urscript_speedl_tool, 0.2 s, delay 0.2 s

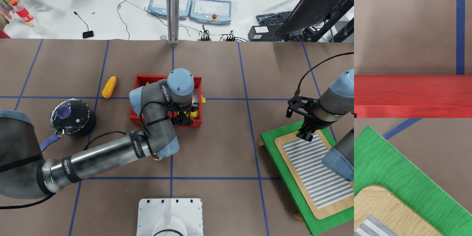R 504 634 181, 22 97 -13, 51 0 86, 20. L 35 710 306, 6 99 13, -100 6 5, 43. Camera 788, 1 93 36, 100 -1 0

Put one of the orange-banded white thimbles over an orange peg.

speedl(in_tool([0.000, 0.000, 0.000, 0.00, 0.00, 0.00]), a=5) # right
rq_move(255) # right
speedl(in_tool([0.003, 0.009, -0.001, 0.00, 0.00, 0.00]), a=5) # left
rq_move(246) # left
